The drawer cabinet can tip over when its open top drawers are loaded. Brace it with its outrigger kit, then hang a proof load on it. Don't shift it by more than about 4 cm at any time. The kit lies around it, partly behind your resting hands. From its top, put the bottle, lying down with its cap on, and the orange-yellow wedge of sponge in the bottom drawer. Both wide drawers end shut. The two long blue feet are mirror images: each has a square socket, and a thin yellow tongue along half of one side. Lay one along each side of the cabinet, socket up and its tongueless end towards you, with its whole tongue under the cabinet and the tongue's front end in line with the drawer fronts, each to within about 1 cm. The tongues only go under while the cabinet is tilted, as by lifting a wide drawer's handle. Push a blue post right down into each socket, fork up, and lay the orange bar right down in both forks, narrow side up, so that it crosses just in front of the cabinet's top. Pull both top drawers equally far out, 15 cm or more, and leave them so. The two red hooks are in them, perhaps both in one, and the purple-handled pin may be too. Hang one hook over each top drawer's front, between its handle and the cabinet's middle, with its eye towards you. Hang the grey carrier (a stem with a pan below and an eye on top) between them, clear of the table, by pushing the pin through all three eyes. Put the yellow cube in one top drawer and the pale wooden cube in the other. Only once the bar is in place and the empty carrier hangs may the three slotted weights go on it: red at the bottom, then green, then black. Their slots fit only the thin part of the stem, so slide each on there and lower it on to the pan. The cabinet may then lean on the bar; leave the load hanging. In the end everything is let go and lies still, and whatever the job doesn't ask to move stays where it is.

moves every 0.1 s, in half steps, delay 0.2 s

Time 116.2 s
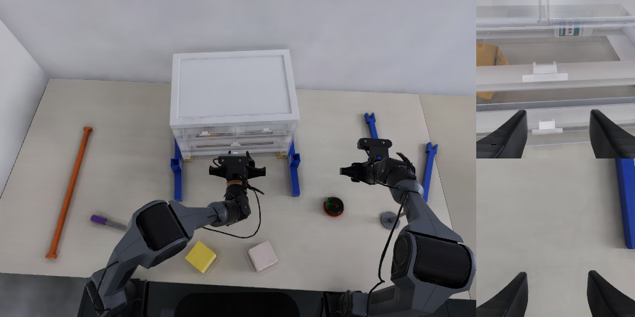C566 R597715334507593535600496491044 L501715351504543590600499496047

R565530442479526515500 L479548459482496503500
R568528440479528515500 L478552465482496505500
R580528439479528515500 L478552467482496505500
R561528442481526517500 L478554469484496505500
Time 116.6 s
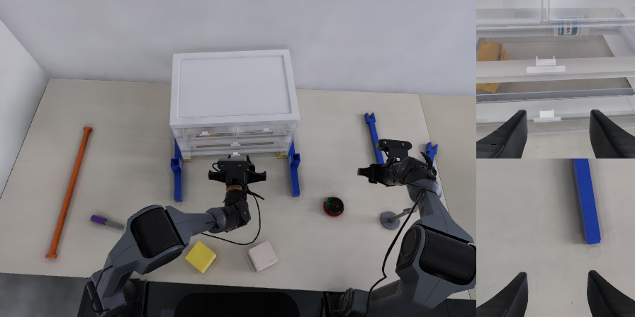C566 R610715332509594533599495486044 L501713347505544590600499496047

R559528442481526517500 L480554471484494505500
R560528440481526519500 L480556473484494503500
R572528439481528519500 L480556475482496503500
R555528443481526519500 L481556477482496503500
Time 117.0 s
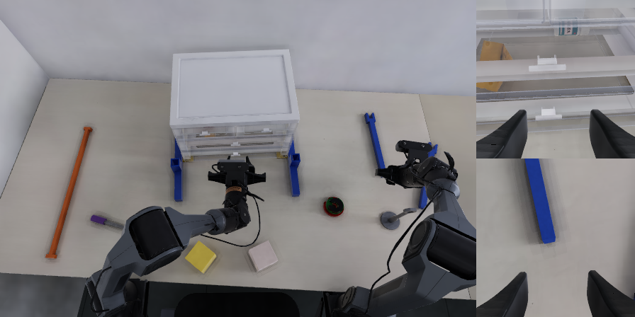C566 R622715330511595530598494481044 L501712346504543590600499496047

R551528443483526519500 L481558477482496505500
R549528443483526519500 L481558477482496503500
R550526441483526519500 L481558477482496503500
R543526443483526521500 L481558477482496503500
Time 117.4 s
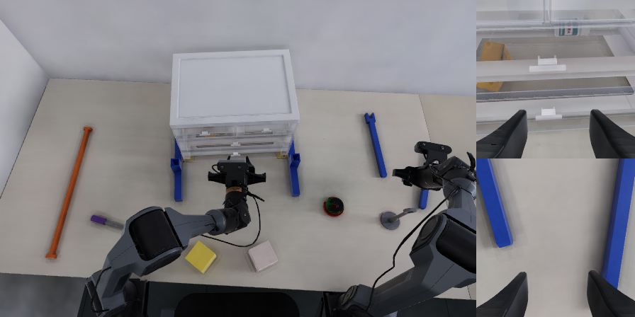C566 R634716328513595528597494476044 L501712346504543590600499496047

R523526447485522521500 L481558477482496503500
R515528447485520519500 L481558477482496503500
R511528447485520519500 L485552479484496503500
R509528449485520519500 L491542485488498503500
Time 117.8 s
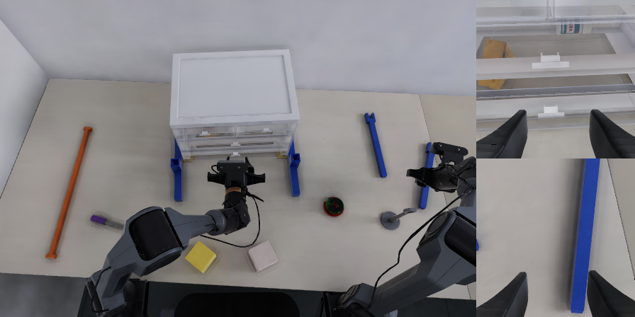C566 R642716327514595527596494473044 L500714345503545589600500497047

R507526449485520521500 L497526490492500500500
R505526448485520521500 L500516494
R505526448485520519500 L500514494
R499526448487520519500 L500514494
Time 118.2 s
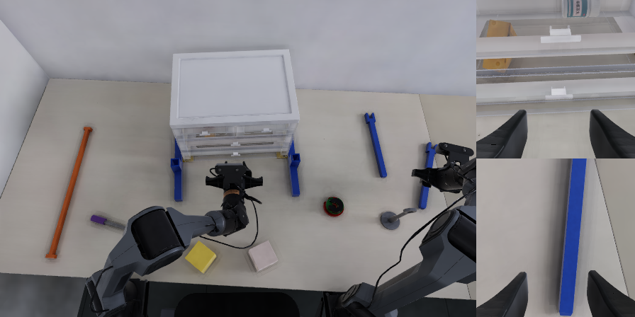C566 R645716327514596526596494471044 L499717344502549587600501497047

R497528450487518519500 L500512496
R499528450487518519500 L500512496
R497526450487518519500 L500512496
R491526450487518521500 L500512496
